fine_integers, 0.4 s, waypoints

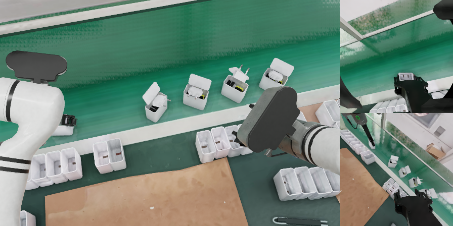R 435 -232 138, 62 12 -77, 60 -70 38, 61. L 578 170 51, 42 13 -90, -20 -95 -23, 58. Camera 185 -12 706, 47 -11 -87, -23 -97 0
43548,-23232,13848,25890,11356,9823,6115,57767,16990,5063,-28744,3631,-6050,5839

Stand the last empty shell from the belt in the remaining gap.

43561,-23240,13830,25879,11369,9824,6200,57590,16901,7875,-28691,5182,-6180,1772
